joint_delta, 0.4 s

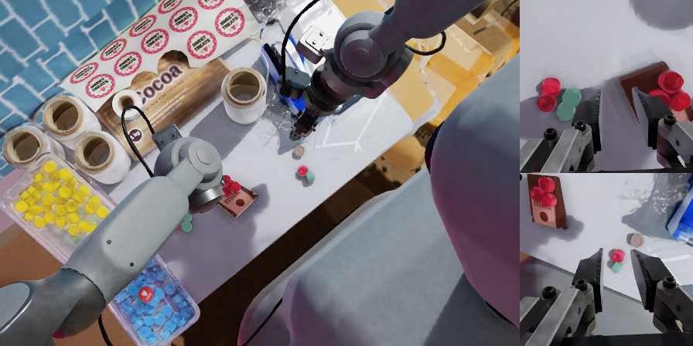R joints -4 46 -88 101 115 -15 28, 268 -76 133, 0 31 -95, 29 -91 -30, 26. L joints 19 -58 72 -84 -117 21 -50, 298 122 52, 0 1 -100, -15 -99 0, 25. Camera 101 143 1280, 13 -10 -99, -62 -78 0

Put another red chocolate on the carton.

R500500500500500500500501 L505565495520502496562501
